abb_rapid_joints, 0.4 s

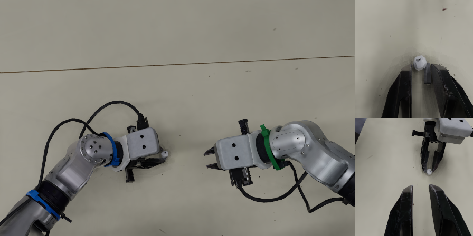R joints -64 -77 59 -23 47 16 51, 239 -49 136, -2 74 -67, 97 17 16, 14. L joints -42 48 -49 3 -29 20 -49, 276 46 13, 8 -73 -68, -99 -12 2, 18. Camera 81 17 940, 28 -1 -96, -4 -100 0
T_ROB_R: MoveAbsJ [-64.0,-77.1,59.1,-22.8,47.3,16.0,51.1], vmax, fine, tool0;
T_ROB_R: g_MoveTo 13.9;
T_ROB_L: MoveAbsJ [-41.9,48.4,-49.2,2.8,-29.0,20.5,-48.7], vmax, fine, tool0;
T_ROB_L: g_MoveTo 18.0;

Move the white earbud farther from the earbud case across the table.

T_ROB_R: g_MoveTo 13.5;
T_ROB_L: MoveAbsJ [-42.4,48.4,-48.5,3.8,-29.4,20.5,-48.9], vmax, fine, tool0;
T_ROB_L: g_MoveTo 4.1;
